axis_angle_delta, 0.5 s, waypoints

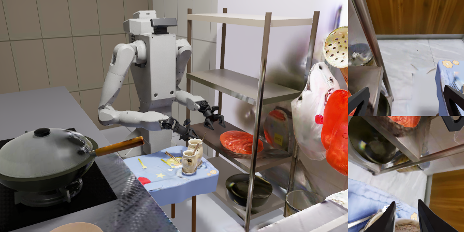R 429 82 140, 33 78 -54, 65 23 73, 26. L 435 245 187, 92 -1 -40, -1 -100 -1, 89. Camera 1936 -859 938, -83 43 -34, 46 89 0

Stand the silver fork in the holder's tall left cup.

right position: -0.9 -1.3 -3.2; rotation: -0.75 -0.37 0.56 39.5; gripper: 2.8
left position: -0.1 0.0 -0.2; gripper: 8.9
